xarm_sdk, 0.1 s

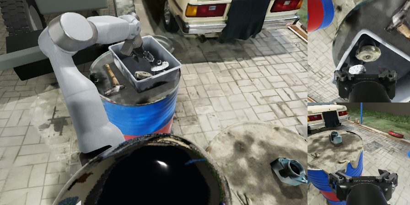R 297 -474 168, 77 30 -57, 36 -93 -1, 102. L 435 718 181, 36 15 -92, -48 88 -4, 89. Camera -20 -39 866, 37 54 -75, 83 -56 0
right.set_servo_cartesian([296.9, -473.8, 168.1, -179.1, -55.2, 20.1])
right.set_gripper_position(850)
left.set_servo_cartesian([434.9, 717.7, 180.7, -177.3, 22.6, -150.2])
left.set_gripper_position(744)

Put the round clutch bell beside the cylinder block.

left.set_servo_cartesian([429.4, 743.8, 184.4, -177.9, 22.8, -148.8])
left.set_gripper_position(751)
